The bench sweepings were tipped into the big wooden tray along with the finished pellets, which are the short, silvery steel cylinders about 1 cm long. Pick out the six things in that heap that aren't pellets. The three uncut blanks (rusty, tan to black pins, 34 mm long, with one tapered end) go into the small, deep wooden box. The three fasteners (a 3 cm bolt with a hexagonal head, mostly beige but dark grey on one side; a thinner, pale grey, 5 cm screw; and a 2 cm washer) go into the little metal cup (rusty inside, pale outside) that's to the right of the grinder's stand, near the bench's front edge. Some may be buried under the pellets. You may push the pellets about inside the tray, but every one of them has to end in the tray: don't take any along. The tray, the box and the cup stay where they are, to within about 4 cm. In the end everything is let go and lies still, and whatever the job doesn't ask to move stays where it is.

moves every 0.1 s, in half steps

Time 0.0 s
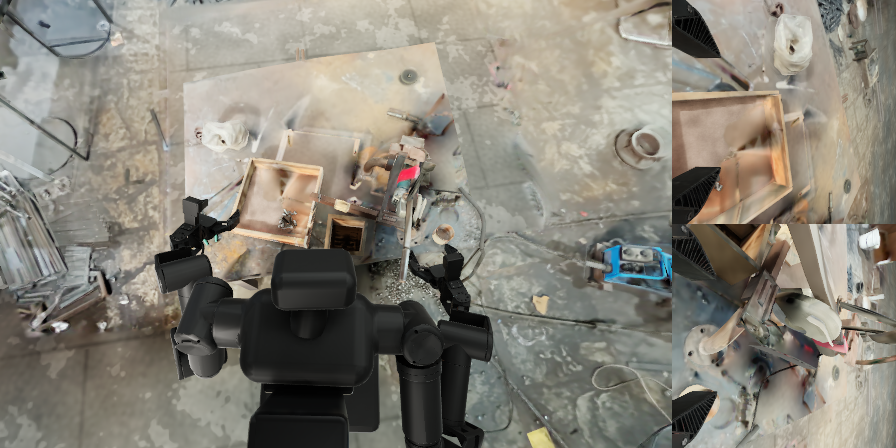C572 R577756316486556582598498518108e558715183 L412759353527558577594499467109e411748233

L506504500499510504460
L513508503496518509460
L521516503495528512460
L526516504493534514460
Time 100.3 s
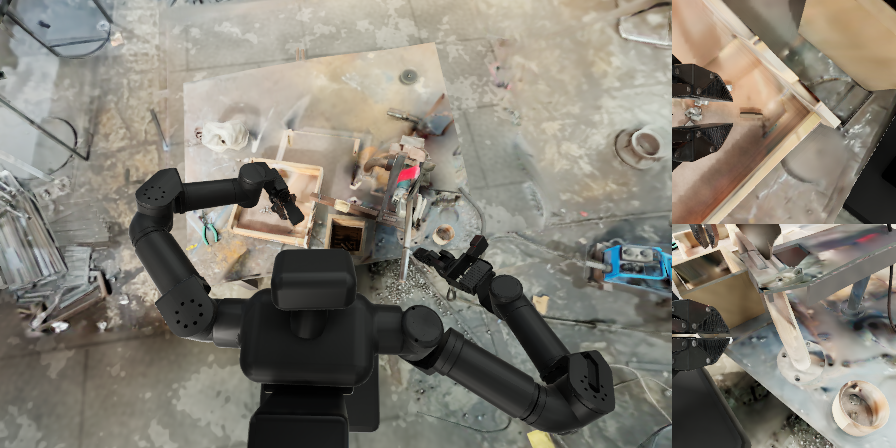C572 R573773311459581543557559443005e613673216 L460796355504600494418500443026e392691319

R556516518486498485495 L501516496505502503500
R568516530485498483495 L503518489
R542510518491498490495 L504512493
R539512523489498488495 L503510495502502501500
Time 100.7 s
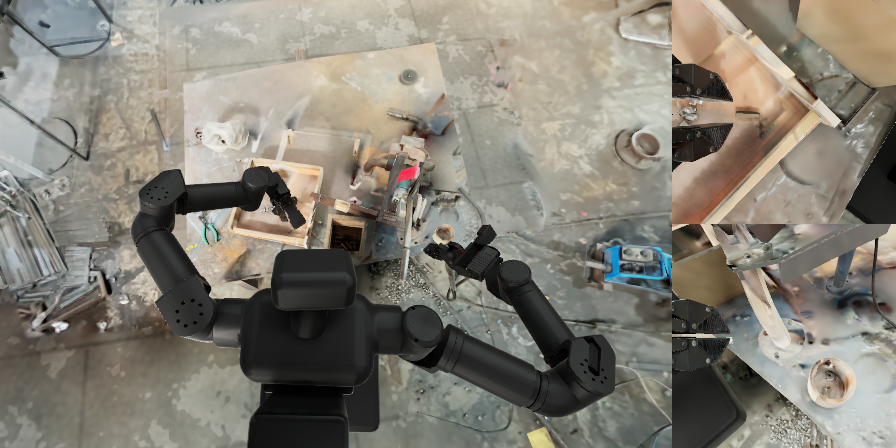C572 R583775315466587536563549440005e615674223 L460798354503600496417500444026e393691319

R549520529481498484495 L501514496
R554518540483498482495 L504516491502502501500e501516498
R550522543483498482495 L502516493
R549524545482498480495 L504514493500502502500
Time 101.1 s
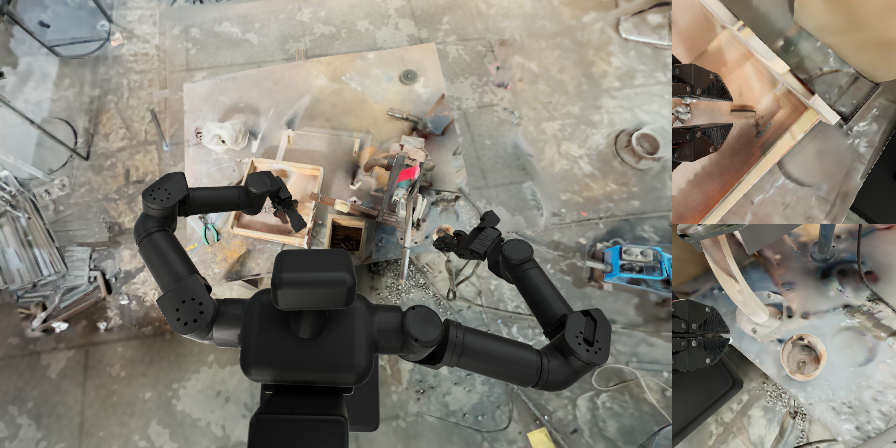C572 R595781321479595521569530434005e619678237 L460801352501600497417500445026e393694319

R541522545485496483495 L503510497502502501500
R536520544486496485495 L503510497
R535520540484498486495 L501510496502502501500
R526516539486498487495 L501510496
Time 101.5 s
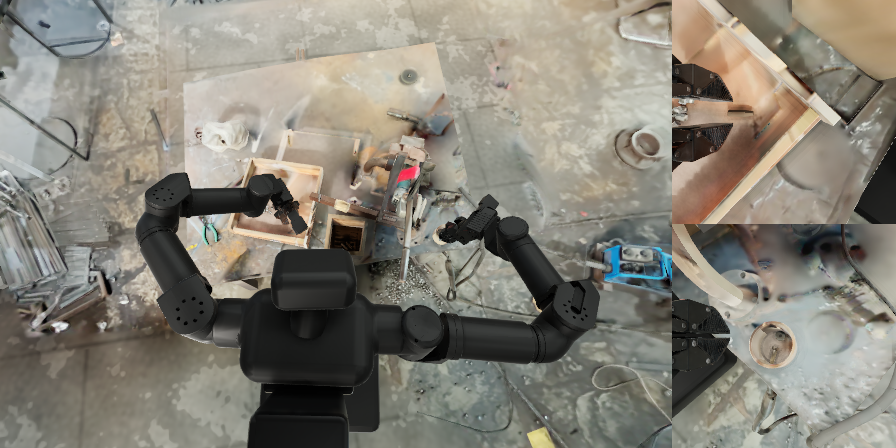C572 R603785329490599510573514433005e620681251 L461803352500600499416500446026e394695319

R523514531489498488495 L503508495
R513508519494500493495 L501504498
R510506516497500495495 L502504500
R514508513495500495495 L502504500
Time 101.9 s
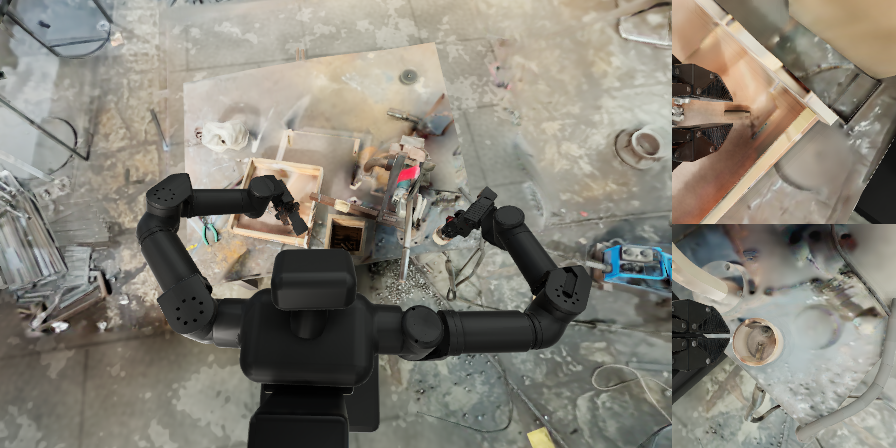C572 R606787333495600505574507433005e619683259 L461804352500600499416500446026e394695319

R510508514495500495495 L500506498502502500500
R509508510495500495495 L500504498
R506506509 L499504496
R508506508497498497495
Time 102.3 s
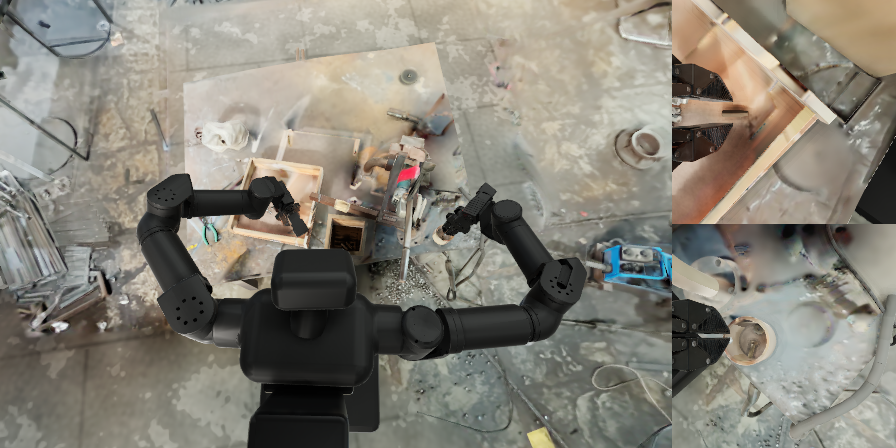C572 R608788335498600502574503433005e618684263 L461805351500600500415500447026e395695319

R508506506 L500504500
R506506507497500497495
R505504505
R503502503
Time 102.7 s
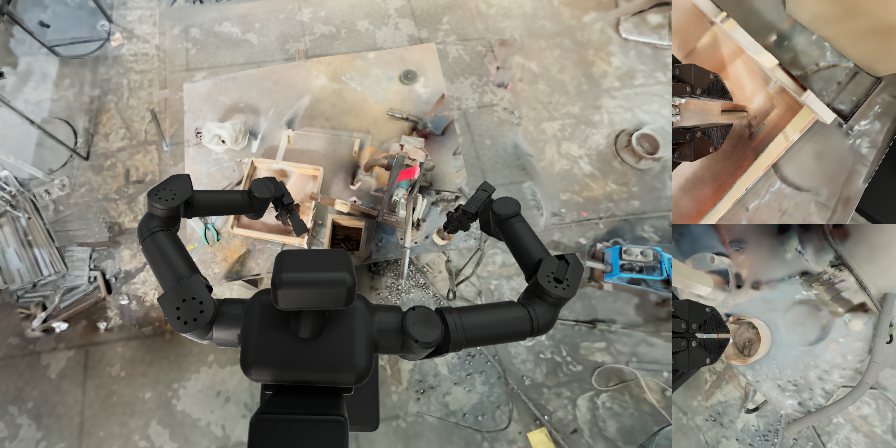C572 R609789336500600501574500433005e618685266 L461805351500600500415500447026e395696319

hold
hold
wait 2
L500506498500500502493
L499510496500500502493
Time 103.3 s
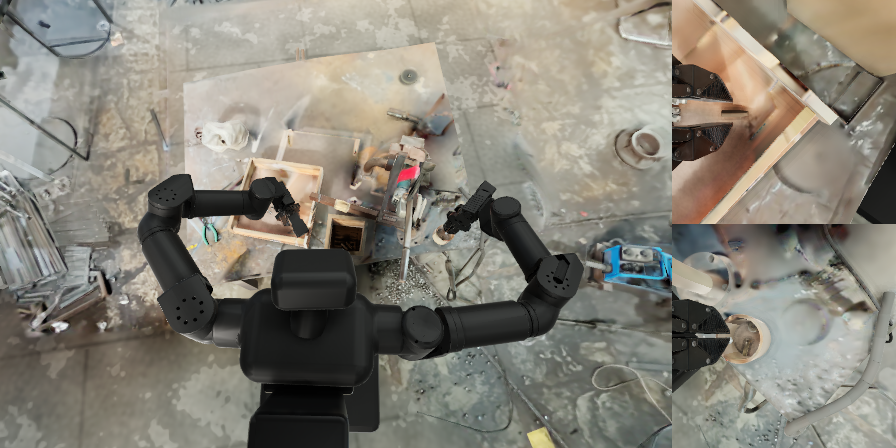C572 R609789336500600500574500433005e618685266 L461806351500600500415500447023e395696319

L499512494500500500495
L497512497
L498512499
L498512499
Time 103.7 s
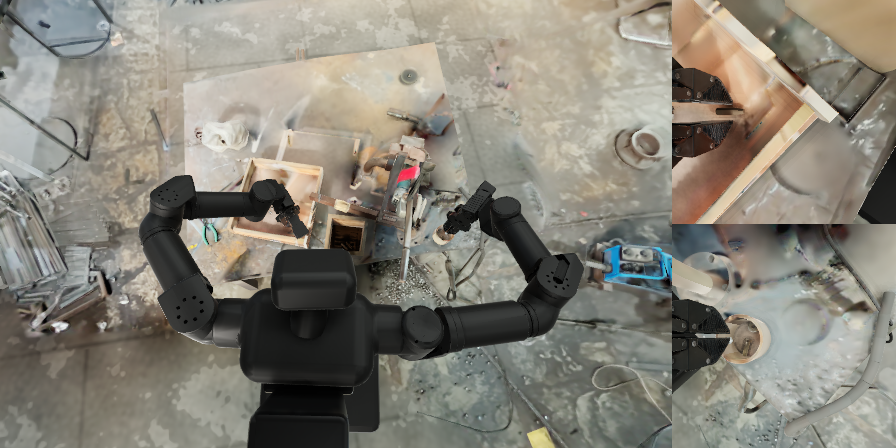C572 R609789336500600500574500433005e618685266 L461808351500600500415500447020e395697319

L500512498
L500510498
L500510500
L502508500
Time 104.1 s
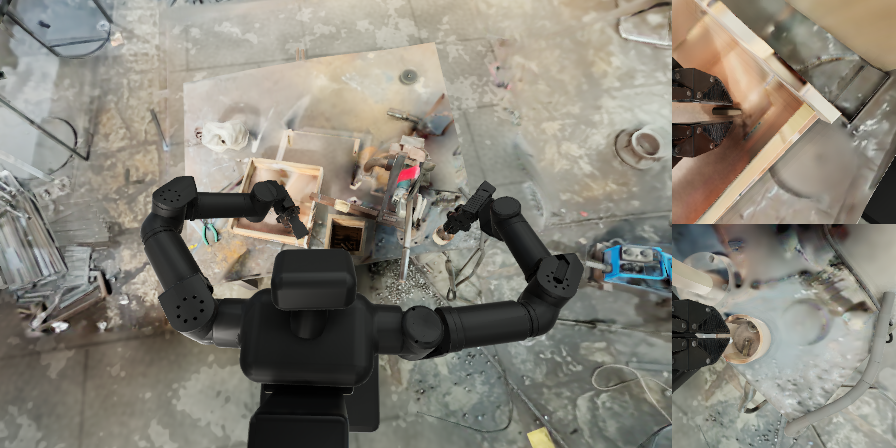C572 R609789336500600500574500433005e618685266 L461810351500600500416500446020e396698319

L501508498
L500506498
L500504500
L500500500
hold
L500498500
L500496498
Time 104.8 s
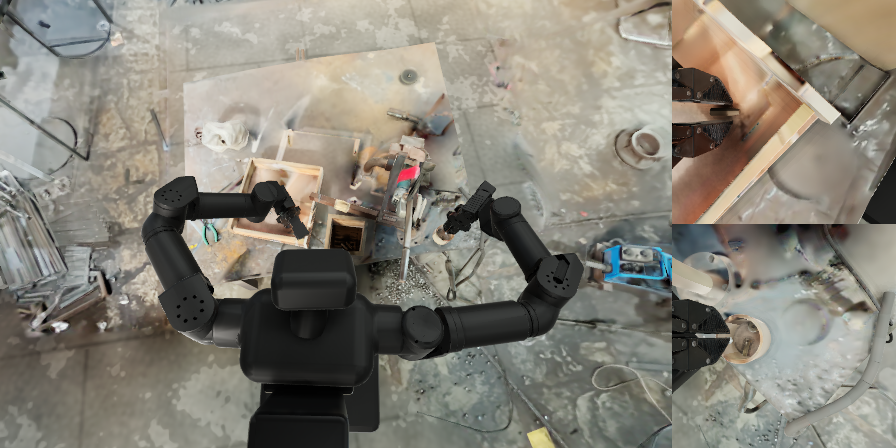C572 R609789336500600500574500433005e618685266 L461811351500600500415500447020e396698319

hold
hold
hold
hold
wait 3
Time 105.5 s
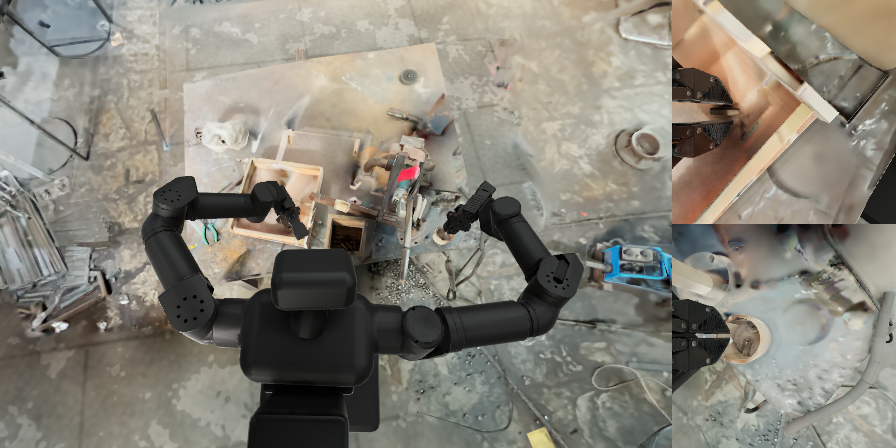C572 R609789336500600500574500433005e618685266 L461810350500600500415500447020e396698319

L500500500500500500481
L500500500500500500481
L500500500500500500487
L500500500500500500493
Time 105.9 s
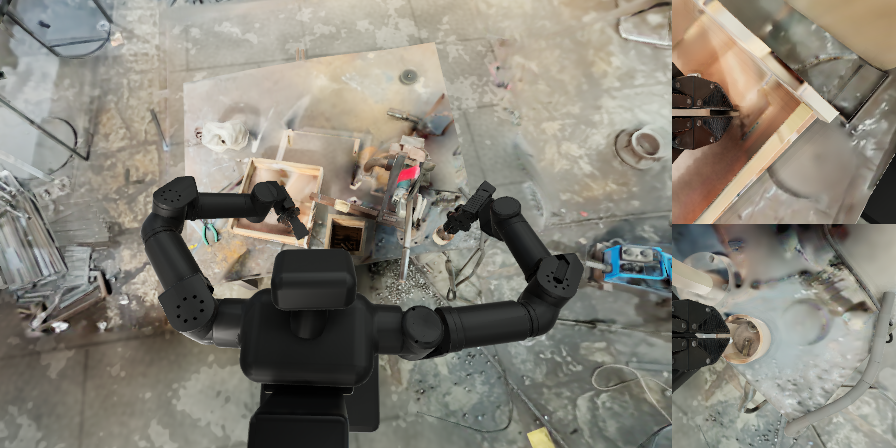C572 R609789336500600500574500433005e618685266 L461810350500600500415500447009e396698319

L500500500500500500493
L500500500500500500493
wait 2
L500474500
L500446500
L503418505
L506406507
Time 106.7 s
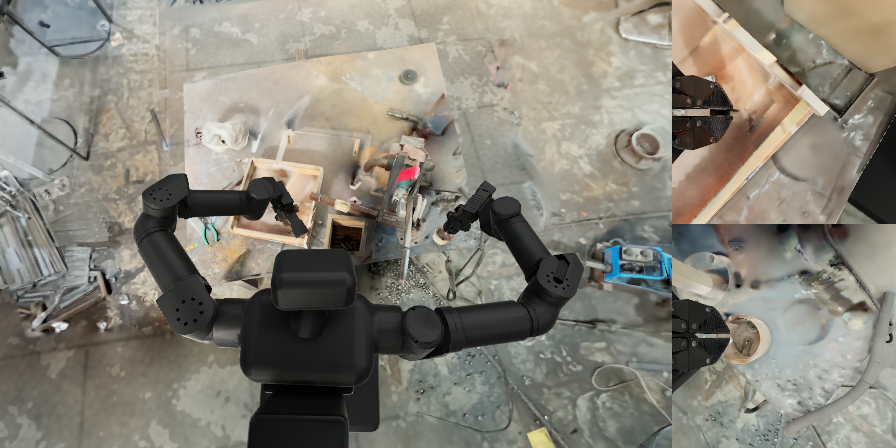C572 R609789336500600500574500433005e618685266 L460799350499600499415499447009e393693318

L506414509
L506426507
L503458505e485494491
L503484505e492506494
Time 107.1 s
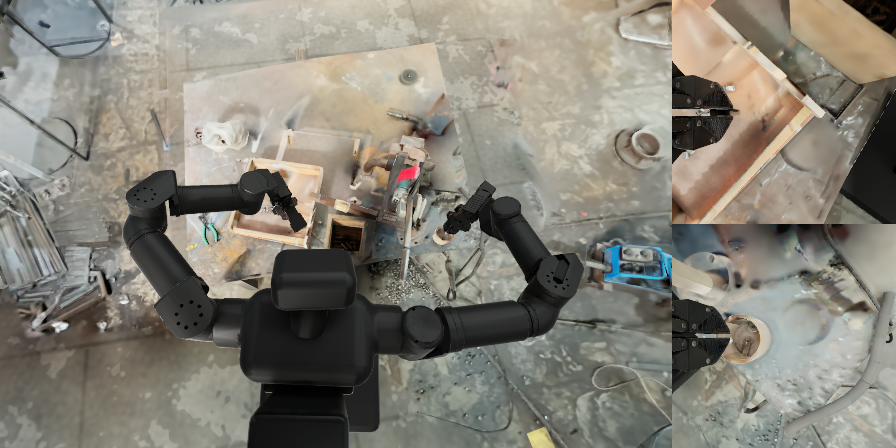C572 R609789336500600500574500433005e618685266 L461787351500600500415500447009e389688317

hold
hold
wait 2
R500508502 L525488492
R500514502 L545476482500498498492
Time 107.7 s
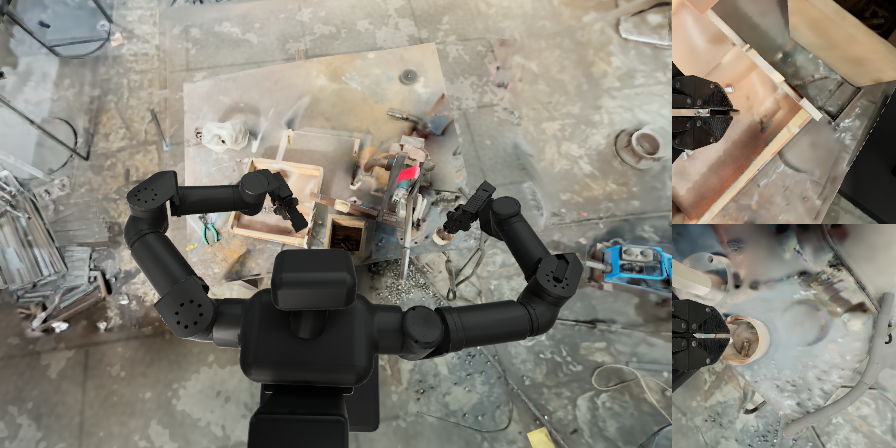C572 R609790337500600501574501433005e618685266 L463786350500600500416500446009e390689318

R500516500 L566468475499498496492
R501516498 L566466475
R501514498 L564468475499498496493
R501512498 L562470476
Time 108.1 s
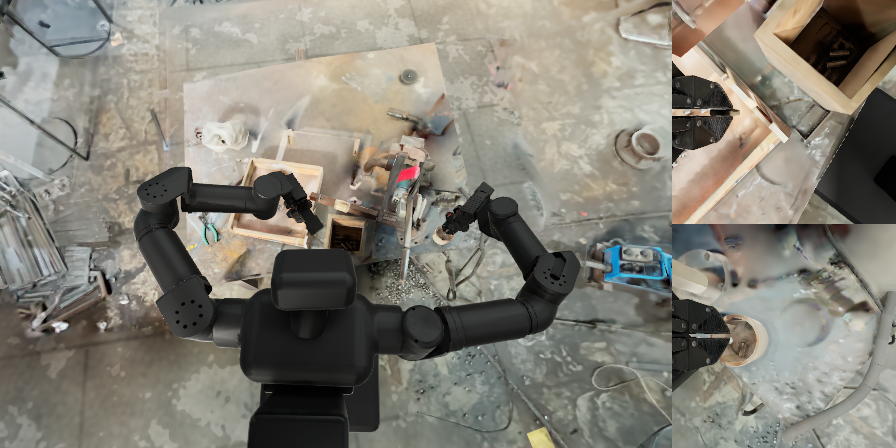C572 R609792337500600501574501433005e617686267 L475780345502600500417501444009e397689321

R500512498 L564470475500498498492
R500512498 L565472473500498498492e542516518
R501512498 L567476472499498496492e543522516
R501512498 L571482471
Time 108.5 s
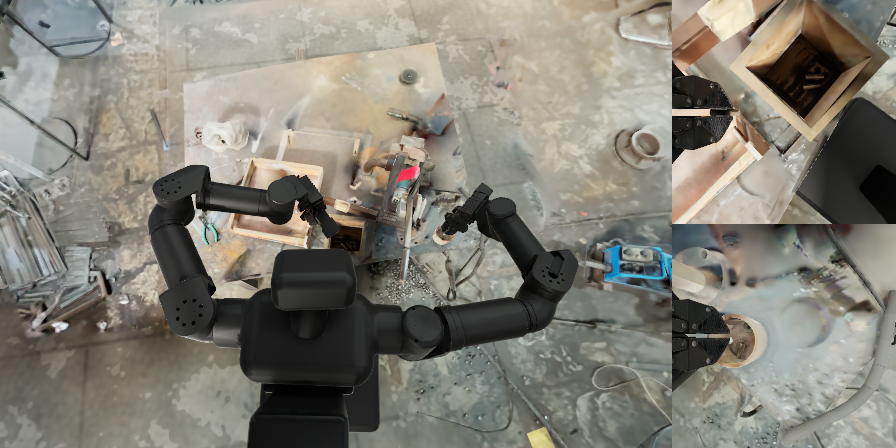C572 R609794337500600501574501433005e617686268 L488775341503600500419502442009e405691325

R501510498 L569484472497500497492
R501510498 L567486472497498497492
R501512498 L568490474
R500512498 L569490472500498498492
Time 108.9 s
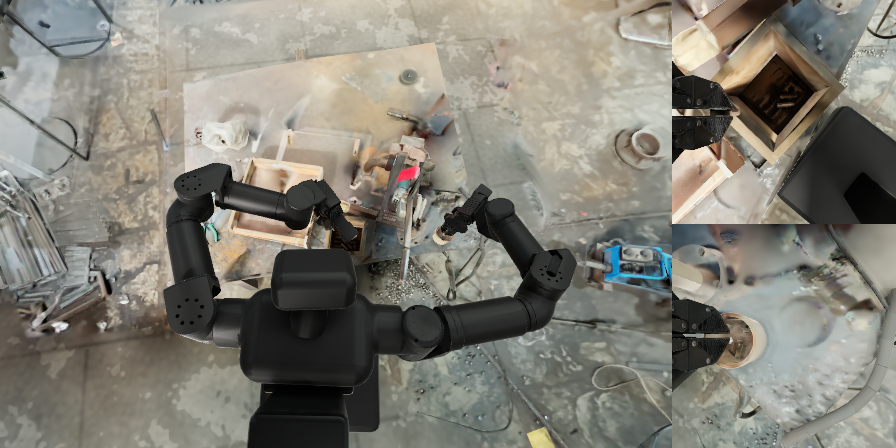C572 R609796337500600501574501433005e617687269 L501772336505600499419503441009e416693328

R500512498 L565510473
R502512500 L561528474500498498492
R501510498 L552534476e550540495
R501510498 L529552484e530546490
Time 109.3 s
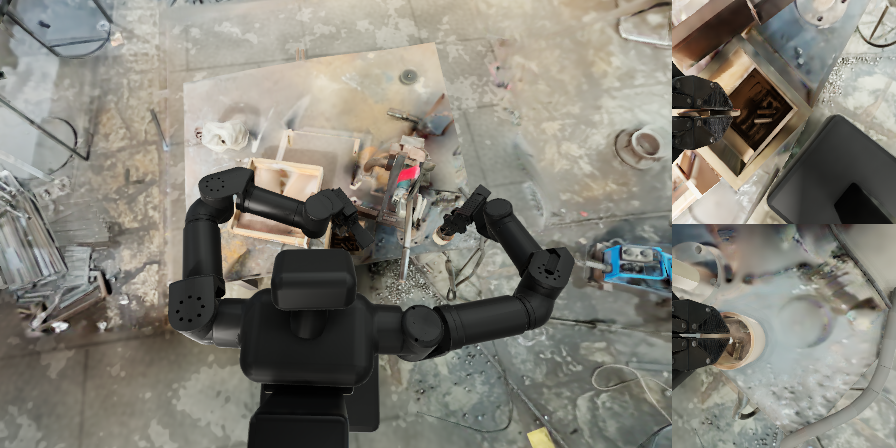C572 R609798337500600501574501433005e616687269 L513777332506600499420505440009e427698329

R501512498 L516568490
R501512498 L506574492496498501492
R501512498 L504572493
R500510498 L503566495
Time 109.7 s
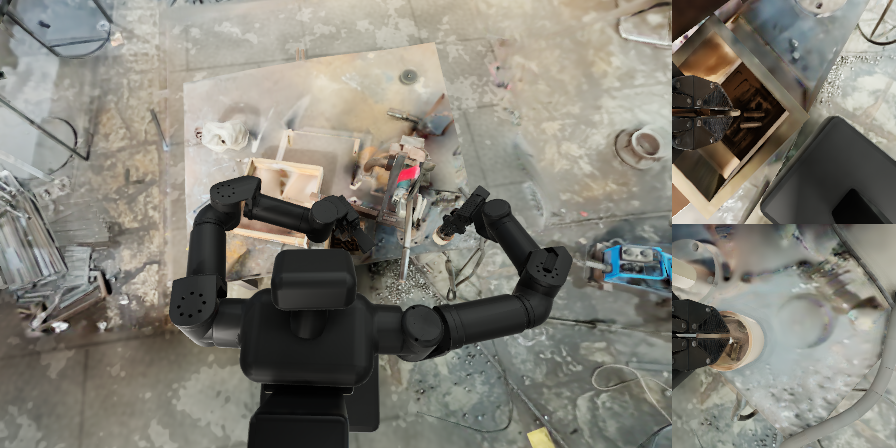C572 R609800337500600501574501433005e616688270 L515790331507600498421504439009e430706326

R500508498 L500558494
R501508498 L502546493
R501506498 L501530496e501526487
R501506498 L501524496e501526487
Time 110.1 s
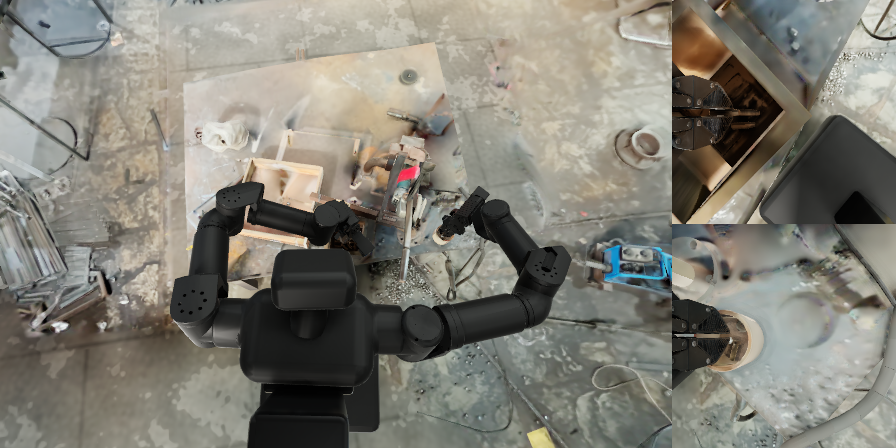C572 R609801337500600501574501433005e616688271 L515798331506600498420504440009e431711324

R500506498 L503524495
R501506498 L501522498
R501504498 L501518498
R502504500 L501516496
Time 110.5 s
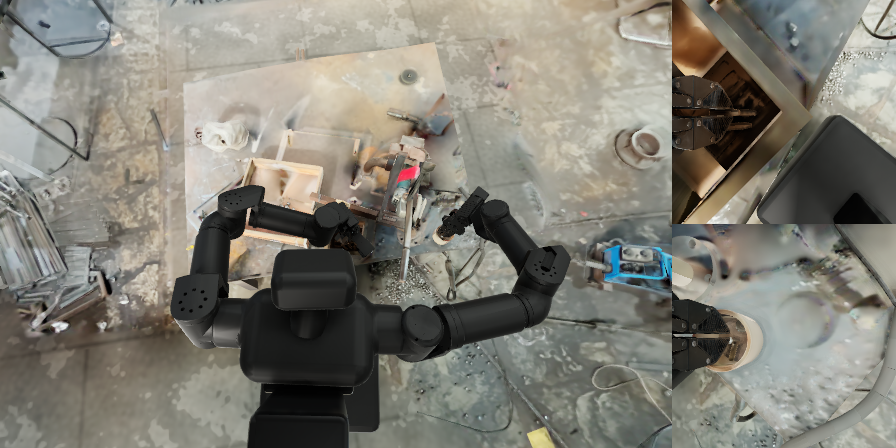C572 R609801337500600501574501433005e616688271 L515802331506600498421504439009e432714323

R500504498 L501514498
R500504498 L501514498
R500504498 L501514498e498518490
R500504498 L501512496e498520490
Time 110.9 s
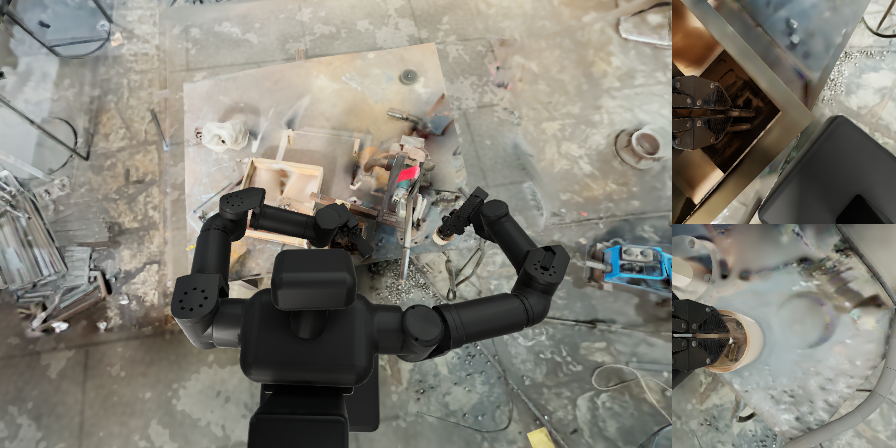C572 R609802337500600501574501433005e616689271 L515804331506600498420504439009e432715322

R501504498 L500508494
hold
hold
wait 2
R500500500498500499514 L500500500500500500518
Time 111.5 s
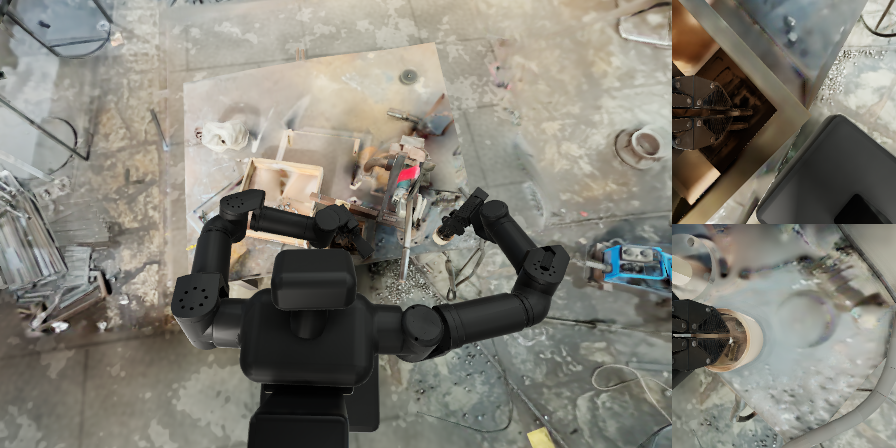C572 R609802337500600500574500433006e616689271 L515805330506600498421504439010e432717322

R500500500498500499507 L500500500500500500518
L500500500500500500516
L500500500500500500507
hold
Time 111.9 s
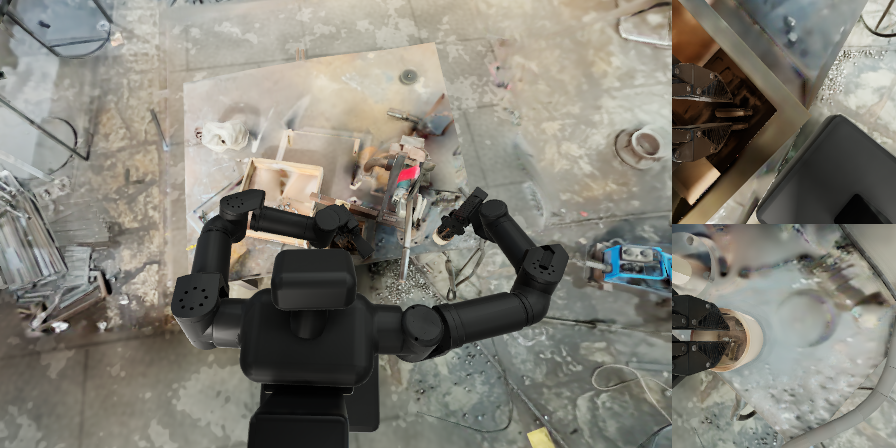C572 R609802337501600500574499433012e616689272 L515805330506600498421504439026e432717322

hold
hold
hold
L498474500
L496448501
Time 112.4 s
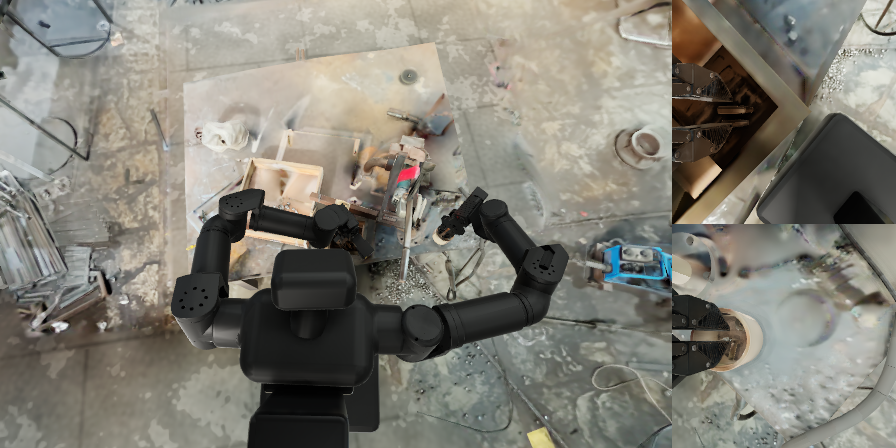C572 R609802337501600500574499433012e616689271 L515802330506600497421503439026e431716322

R500490500 L499428504
R500478500 L499424504
R500474502 L499430504
R498462500 L497418505
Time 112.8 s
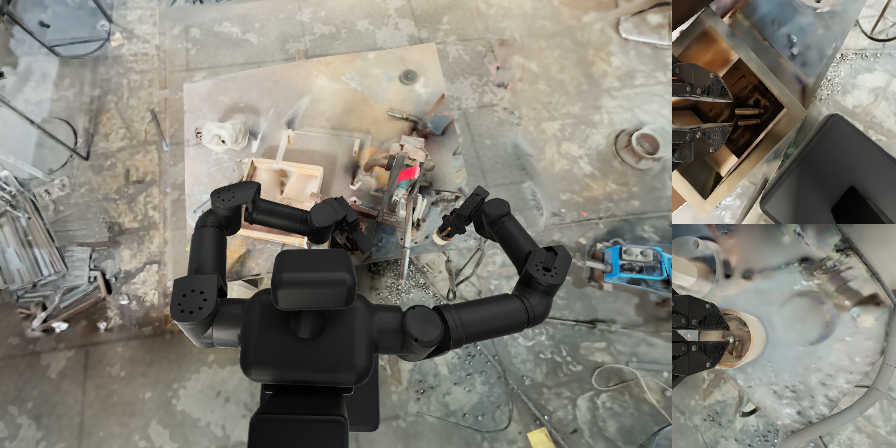C572 R609798336501600499574499433012e616688270 L514788330506600497421503439026e429709325

R496450499 L493402506e485466512
R493450498 L494408516e482466511
R493460496 L492430518
R493470496 L490448517
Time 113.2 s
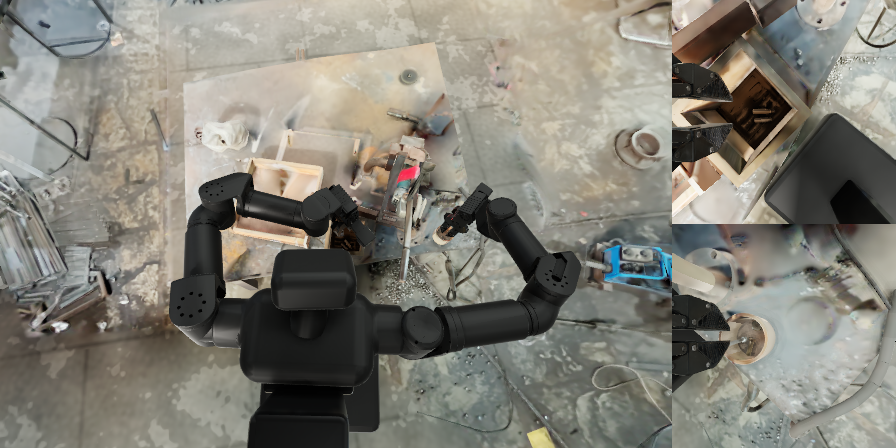C572 R608790335501600499574499433012e618685266 L512772333506600497421503439026e426703327

R495476497 L491458515
R498486499 L496474507
R500488498 L496480507
R500488498 L494482508
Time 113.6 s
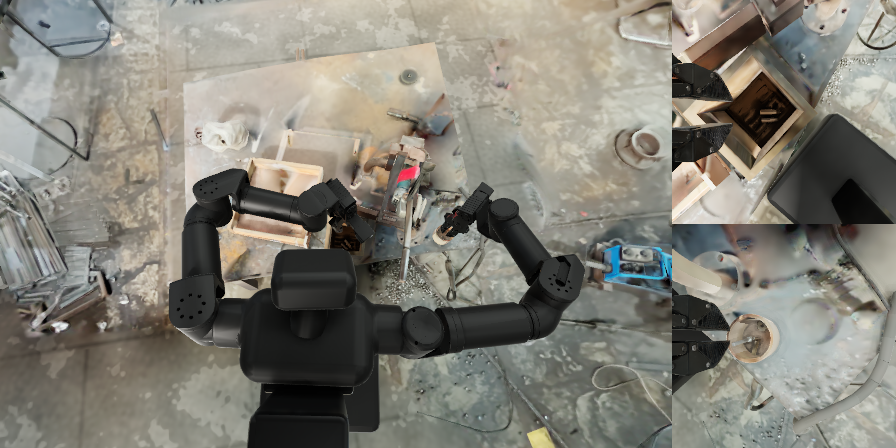C572 R607787334501600499574499433012e618684264 L510767334506600498421503439026e424700328

R498488500 L494480510e493474506
R498490500 L496484507e495472505
R500490500 L496486507
R500492500 L495490505
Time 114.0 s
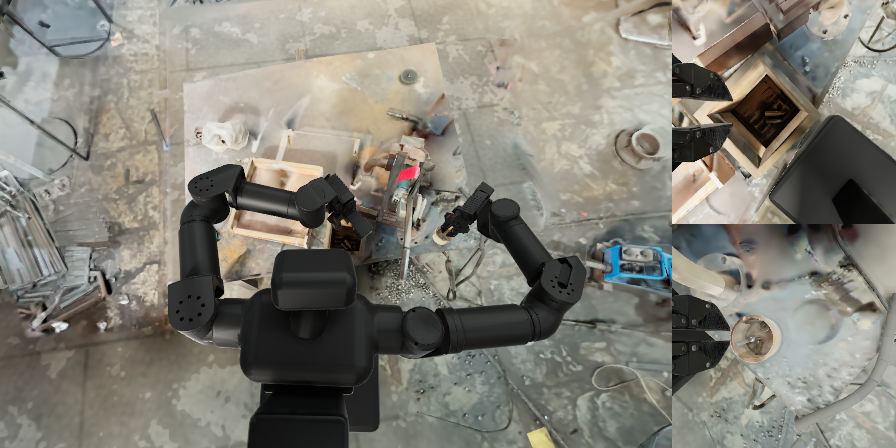C572 R606786333501600499574499433012e618684263 L510764336506600498421504439026e423697329

R500492500 L495490503
R500492500 L495488505
R500492500 L497490505
R500494502 L500494502
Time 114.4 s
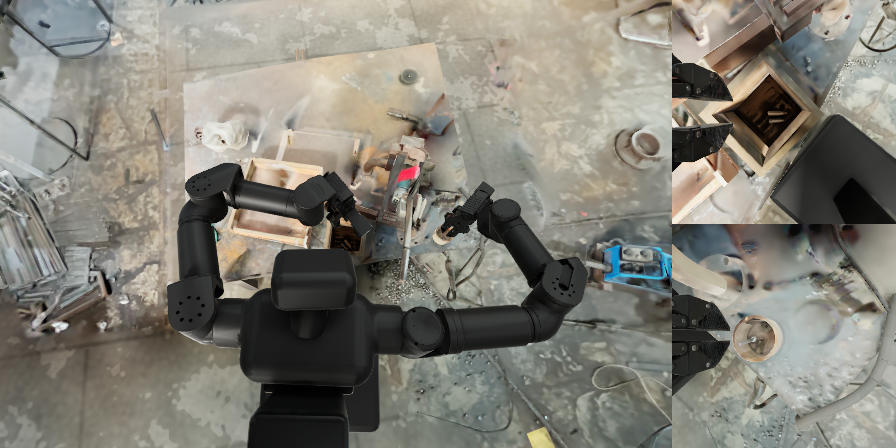C572 R606785333501600499574499433012e618683262 L509763337506600498421504439026e422695329

R500496502 Le499488502
Le500488502
hold
hold
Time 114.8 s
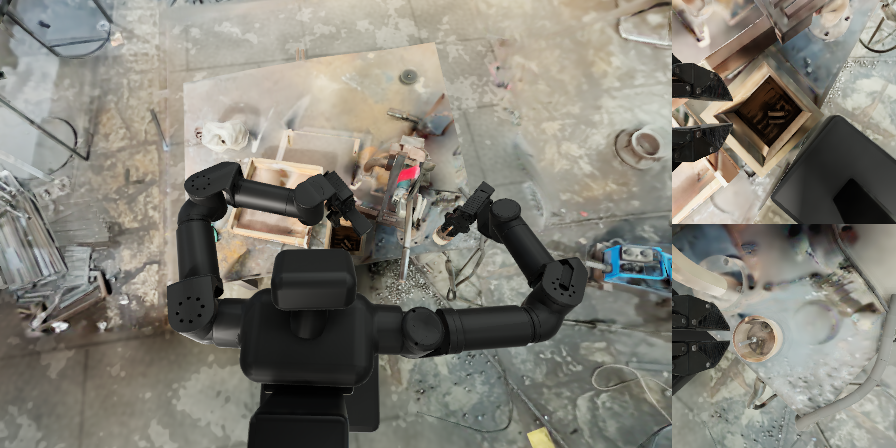C572 R606785333501600499574499433012e618683262 L509762337506600498421504439026e422694329

hold
hold
hold
hold
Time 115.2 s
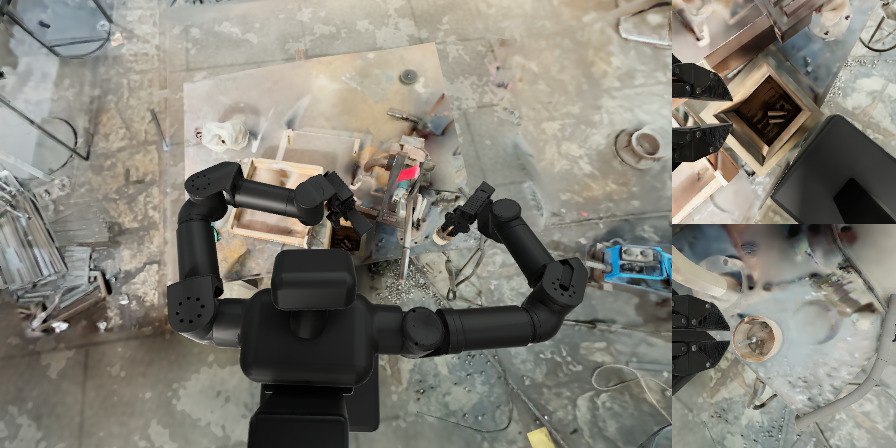C572 R606784333501600499574499433012e619683262 L509763337506600498421504439026e422694329

hold
hold
hold
hold
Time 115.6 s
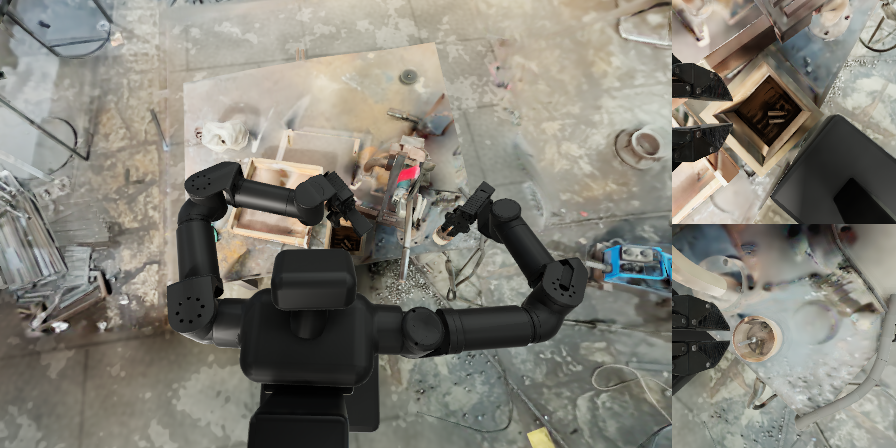C572 R606784333501600499574499433012e619683262 L509763337506600498421504439026e422694329

hold
hold
hold
hold
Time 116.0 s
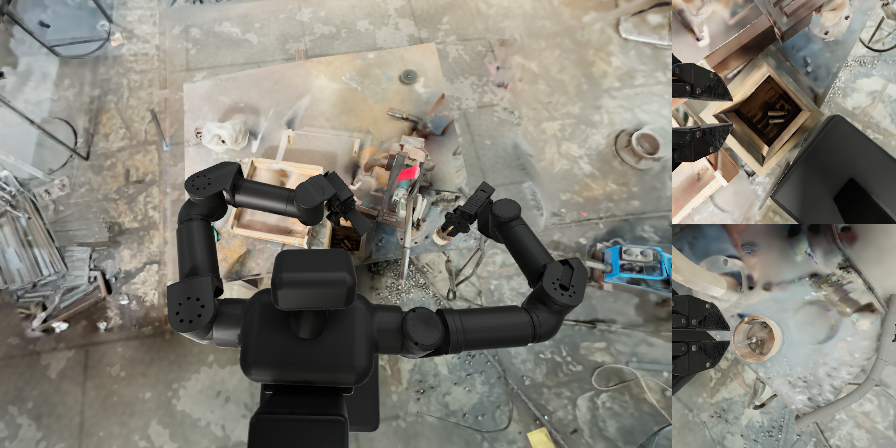C572 R606784333501600499574499433012e619683262 L509763337506600498421504439026e422694329

done
